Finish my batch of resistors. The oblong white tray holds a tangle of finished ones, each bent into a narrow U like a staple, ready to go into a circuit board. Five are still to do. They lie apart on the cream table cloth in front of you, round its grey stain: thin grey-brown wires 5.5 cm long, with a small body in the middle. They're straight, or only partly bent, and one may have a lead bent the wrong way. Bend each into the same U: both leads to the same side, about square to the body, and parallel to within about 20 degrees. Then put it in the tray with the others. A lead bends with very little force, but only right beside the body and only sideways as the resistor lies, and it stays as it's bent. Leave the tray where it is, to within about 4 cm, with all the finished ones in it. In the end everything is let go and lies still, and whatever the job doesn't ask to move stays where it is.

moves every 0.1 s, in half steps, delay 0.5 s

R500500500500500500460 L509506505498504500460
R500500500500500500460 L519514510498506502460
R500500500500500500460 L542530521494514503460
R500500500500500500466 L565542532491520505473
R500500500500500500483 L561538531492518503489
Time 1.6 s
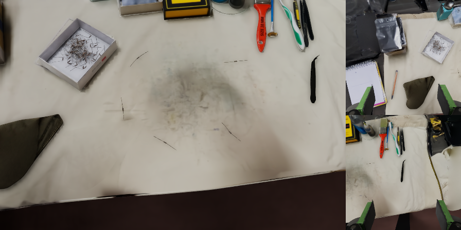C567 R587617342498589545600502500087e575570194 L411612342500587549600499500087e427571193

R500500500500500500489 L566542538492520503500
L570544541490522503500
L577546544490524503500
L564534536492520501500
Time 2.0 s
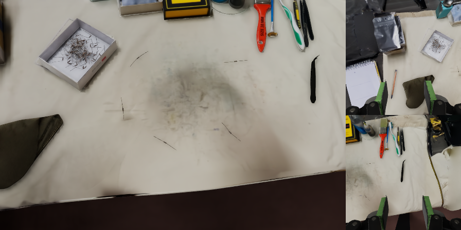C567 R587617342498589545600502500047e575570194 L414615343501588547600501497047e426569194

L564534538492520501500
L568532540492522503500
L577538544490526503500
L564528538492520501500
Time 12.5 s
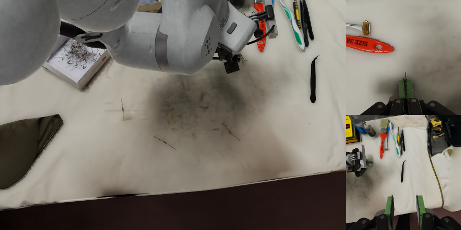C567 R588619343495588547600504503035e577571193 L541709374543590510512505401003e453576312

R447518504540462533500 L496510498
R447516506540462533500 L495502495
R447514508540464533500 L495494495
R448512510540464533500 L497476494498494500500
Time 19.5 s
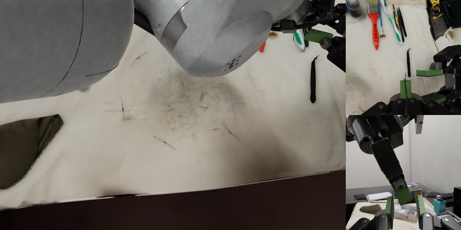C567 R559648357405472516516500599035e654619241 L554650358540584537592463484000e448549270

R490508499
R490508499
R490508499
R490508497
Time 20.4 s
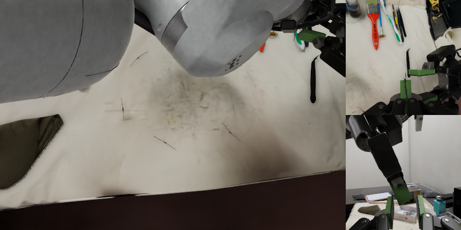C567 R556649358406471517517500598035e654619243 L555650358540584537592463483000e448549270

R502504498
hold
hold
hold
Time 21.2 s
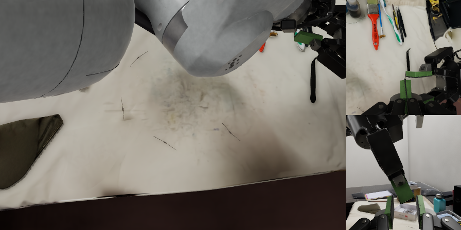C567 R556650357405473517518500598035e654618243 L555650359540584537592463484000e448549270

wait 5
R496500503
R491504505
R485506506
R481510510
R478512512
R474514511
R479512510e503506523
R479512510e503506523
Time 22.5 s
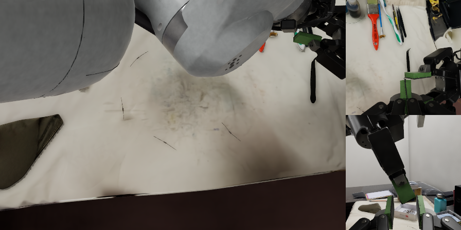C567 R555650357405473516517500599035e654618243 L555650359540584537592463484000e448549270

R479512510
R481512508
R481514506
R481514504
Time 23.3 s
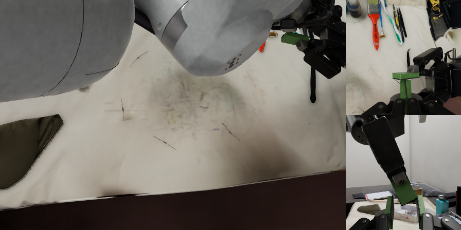C567 R550652358405472515516500599035e655618248 L555650359540584537592463484000e448549270

R496508503 L498500504
R496510502 L496502503
R498510502 L496502503
R498510502 L496502503
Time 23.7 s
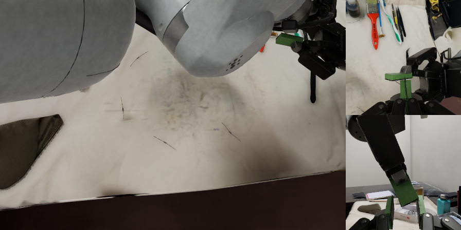C567 R548652357405472515516500599035e655618249 L555650358540584537592463483000e448549270

R498510502 L498502502
R498508500
R498504500
hold
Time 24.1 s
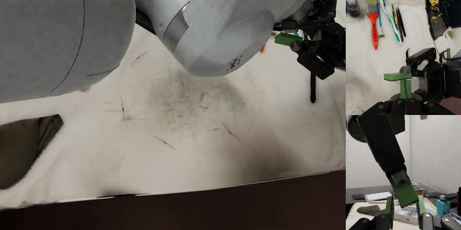C567 R548652358405472516516500599035e655618249 L555650358540584537592463483000e448549270

hold
R500500500500498500475
R502500500500498500475
R502500500500500500476
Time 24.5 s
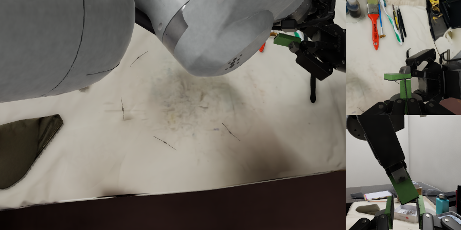C567 R548653358405473517517500598035e655618249 L555650359540584537592463484000e448549270

R502500500502500500493
hold
hold
hold
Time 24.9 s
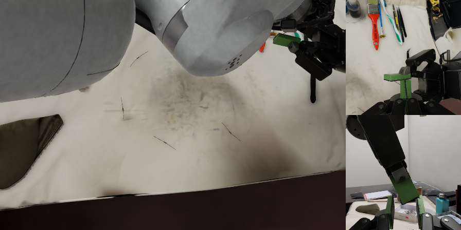C567 R548654358405473517517500598018e655618249 L555650359540584537592464484000e448549270

hold
R504498500500500500534
R502498500500500500534
R502498500500500502533
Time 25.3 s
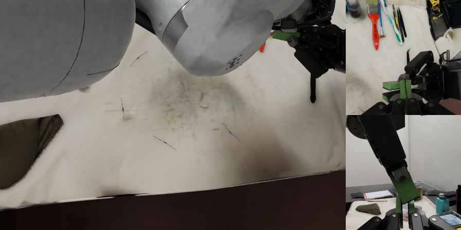C567 R548654358405473517517500598010e655618249 L555650359540584537592464484000e448549270

R502498500500500502519
R502498500500500502505
hold
hold
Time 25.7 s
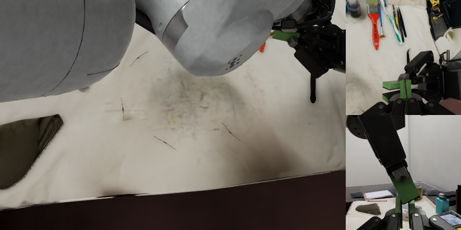C567 R548654358405473517517500598032e655618249 L555650359540584537592464484000e448549270

hold
L496496500
L494492501
L479490504498498500500
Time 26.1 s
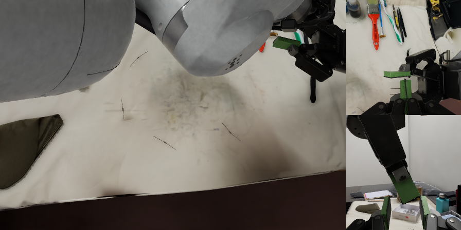C567 R548654358405473517517500598044e655618249 L555650359540584537592464484000e448549270

L465490506
R506496501 L439496509494496501500
R510496501 L416504510491494505500
R510496499 L423502505491496505500
R516492498e499486494 L415508502489498505500
R521490496e497482490 L411516499489498505500
R525490497 L403524502487496507500
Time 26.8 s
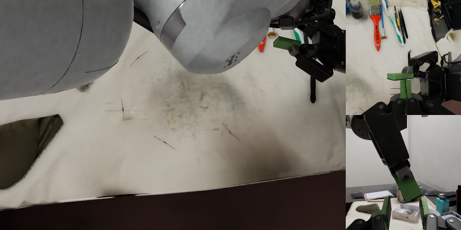C567 R548654358405472516517500599044e655618249 L552650361539584538592464486000e448549270

R519494496 L422516497489498505500
R523492495 L422516497489498505500
R527488495498498496500 L420516498489498505500
R533484494497498496500 L409522501487496505500
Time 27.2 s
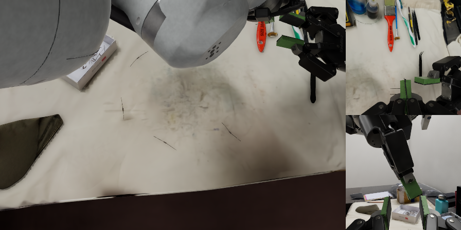C567 R550652358406471517518500598044e655618248 L542653364536586536593465490000e445548270

R527488495497498494500 L426514499489498505500
R525488495495496493500 L424516499489498505500
R521490494495496495500 L420518496489498505500
R523488495495496495500e496484485 L411522499487496505500
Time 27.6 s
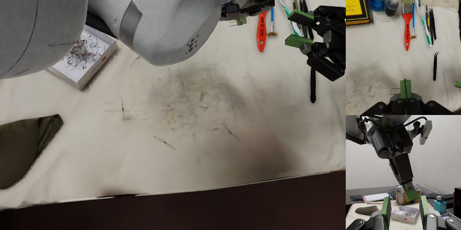C567 R553651358406470517518499598044e655617246 L532659366532589534595468495000e443548271

R517492496495496495500 L428514497490498503500
R512492497495496495500 L426514497490498503500
R509496495495496495500 L424516497488498503500
R507496495495496495500 L413522500488496503500
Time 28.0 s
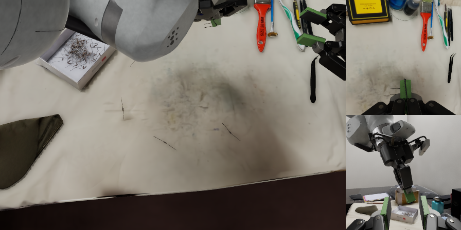C567 R558650357406470517519498598044e654615244 L521664369527591532596471500000e441548271

R505498495495496495500 L430516498490498501500
R502498496495496495500 L430518500490498503500
R502500496495496493500 L428522499488498503500
R500500496495496493500 L417528504487496505500
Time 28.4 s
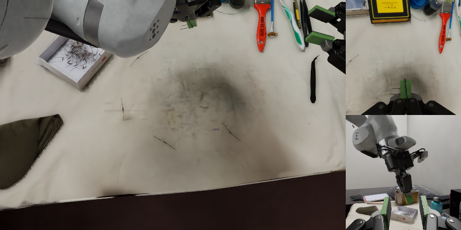C567 R561648357406470517519498598044e654614243 L509669371523593528597475505000e440548273

R500500496495494493500 L433522504490498503500
R498502496495494495500 L433526506490498503500
R498502496497496496500 L431532508490498503500
R498504496498496496500 L420538513487496505500
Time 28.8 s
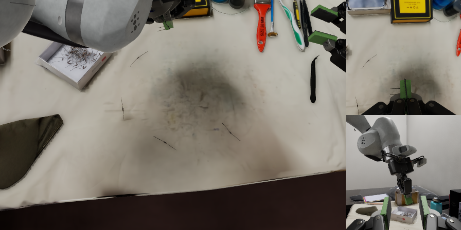C567 R561648357406470518519498598044e654614242 L500673373520595525597477509000e439548274

R498504496 L437532508489498505500
R498502498 L434532510489496505500
L434534512490496503500
L425538517487496505500
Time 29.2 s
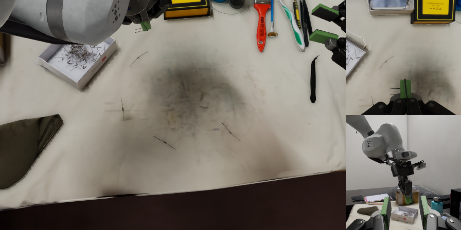C567 R561647357406471517518500598044e654613242 L489676375518596522597479513000e438548275

L440530515490498503500
L439532519490498503500
L439536521490496503500
L435540520488496503500
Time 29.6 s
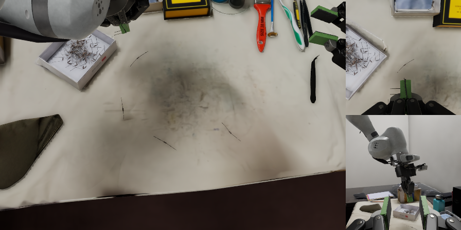C567 R561648357405473516517500599044e654612242 L478681376514597518597483517000e438549278

L439548521490496503500
L451550518490498503500
L464550516492500501500
L480538514494502499500
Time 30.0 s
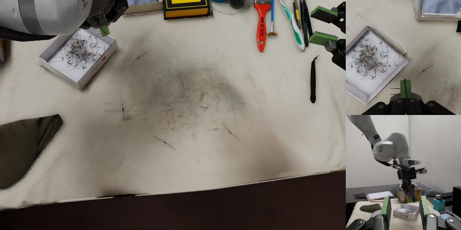C567 R561648356405473516517500599044e654612242 L466687378510598514597487521000e440551282

L493534511
L501530508
L503528506497502496500
L503526508
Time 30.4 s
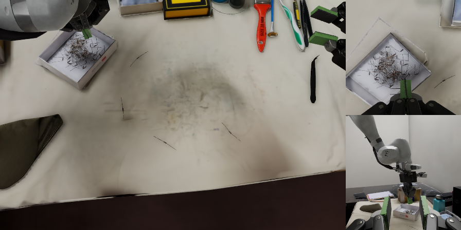C567 R561648356405473516517500599044e654612242 L458693380507599511596490524000e441553286

L503524508
L505518509
L505518509
L507518509
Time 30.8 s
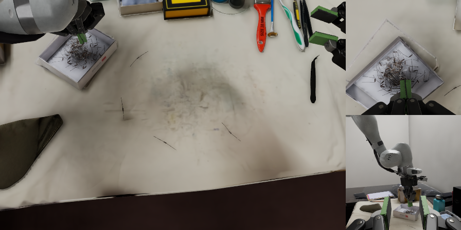C567 R561648356405473516517500599044e654612242 L456698380507599509597491525000e444555290

L505518509
L505514507
L505510507
L507506507
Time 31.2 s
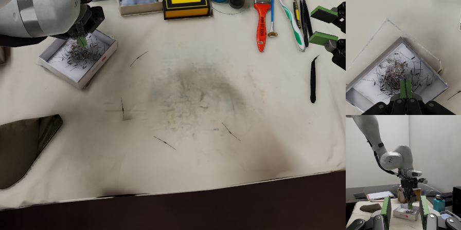C567 R561648356405473516517500599044e654612242 L456701380506599509596492525000e445556292

L507502507
L507502507
L503502506
L502502504
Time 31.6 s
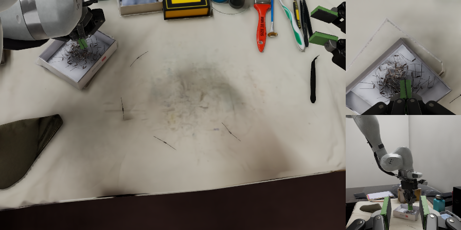C567 R561648356405473516517500599044e654613242 L456703380506599509597492525000e445557293

hold
hold
hold
hold
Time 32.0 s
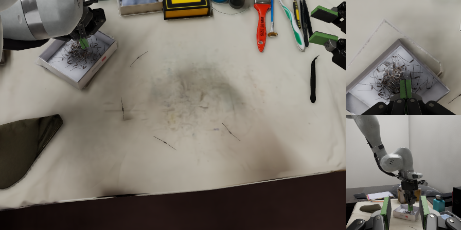C567 R561648357405472516517500599044e654613242 L456703381508599509597490524000e445558294

hold
hold
R500502500498500498491 L500498498500500500517
R500502500500500498491 L500498498500500500517
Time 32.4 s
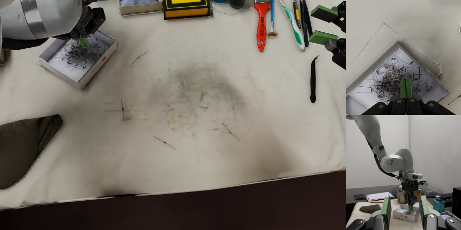C567 R561648357405472516517500599044e654613242 L456703382508599509597490524000e445558294

R500502500500500498492 L500498498500500500516
hold
L500486498
L500472498
L513454490502498502527
L524438481502496504527
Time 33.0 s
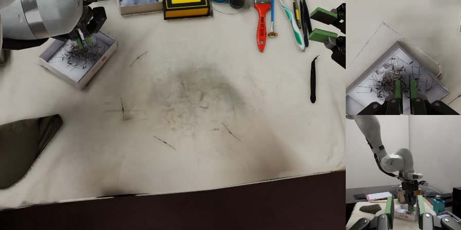C567 R561648357405472516517499599035e654613242 L456703382508599509597490524017e445558294

L545436461503492506527
L561440443505488507514
L556454436503490506500
L557472430505488507500
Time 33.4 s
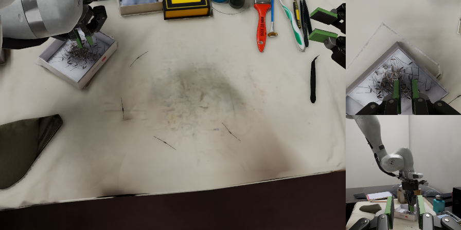C567 R561648357405472516517499599035e654613242 L457701383508599510597490524023e445557292

L557484432509488507500
L562492433511486509500
L547494443509490507500
L551494444507490505500
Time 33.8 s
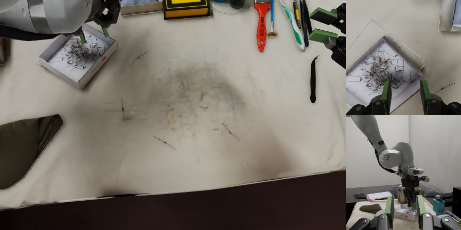C567 R561648357405472516517499599035e654613242 L466695380505599512596492527044e446555288

L553492446509488505500
L562492441511486507500
L548492449509488505500
L553494448509490505500
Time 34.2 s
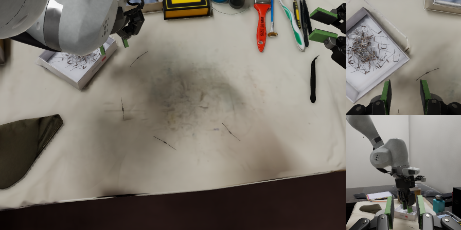C567 R561648357405472516517499599035e654613242 L476695372500599515595495532044e448553282

L553496448509488507500
L559498447509486509500
L546500455507490507500
L547502457507490509500
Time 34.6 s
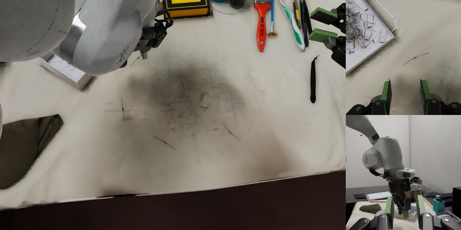C567 R561648357405472516517499599035e654613242 L486695365495598519593497538044e451553278

L549504462509488511500
L559504461512486514500
L549504474511488511500
L553504474512488514500
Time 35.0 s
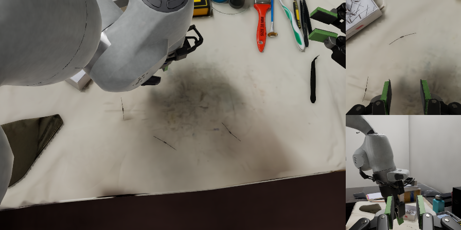C567 R561648357405472516517499599035e654613242 L496695357492597522591498542044e454553274

L555506476512488514500
L564504471514486514500
L551502480513490512500
L555504476514490514500
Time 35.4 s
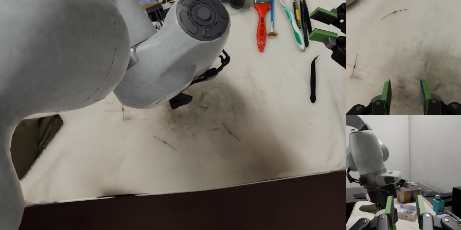C567 R561648357405473516517499599035e654613242 L507696349488596523588500548044e459554270

L558506473514488514500
L566506468514486514500
L553506476513490512500
L551514480513492510500
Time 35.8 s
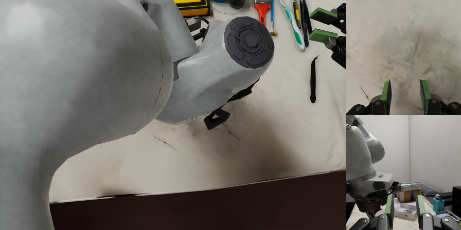C567 R561648357405473516517499599035e654613242 L515697343483595525585501552044e464556267

L542520485513490510500
L538522484511490509500
L532518488509490507500
L525520491507492505500
